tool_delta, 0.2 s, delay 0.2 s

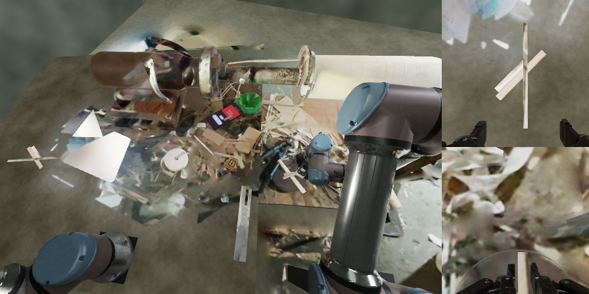R 349 1027 389, 0 100 0, 37 0 -93, 22. L -951 611 382, 0 100 0, 3 0 -100, 88. Camera 1053, -7 88 47, 100 8 0

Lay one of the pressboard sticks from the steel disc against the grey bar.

R500500502500500500490 L500500500500500500500
